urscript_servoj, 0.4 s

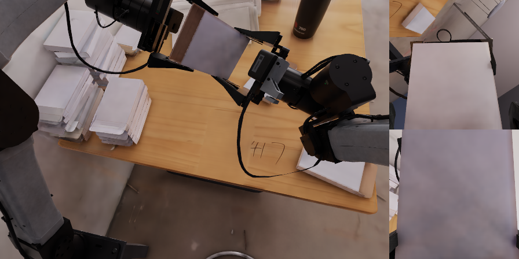R joints 30 115 55 75 -41 -32, 380 34 220, 30 93 19, 67 -35 65, 86. L joints -9 120 116 -82 68 -48, 380 90 251, -12 -92 -37, 65 -36 67, 97. Camera 63 1 546, 43 18 -88, 20 -98 -10
servoj([0.5155, 2.0144, 0.9598, 1.3147, -0.7231, -0.5549]) # right
rq_move(32) # right
servoj([-0.1574, 2.0971, 2.0296, -1.4351, 1.1905, -0.8431]) # left
rq_move(2) # left

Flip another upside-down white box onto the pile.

rq_move(39) # right
servoj([-0.1796, 2.0584, 1.9820, -1.3748, 1.1780, -0.9217]) # left
rq_move(0) # left
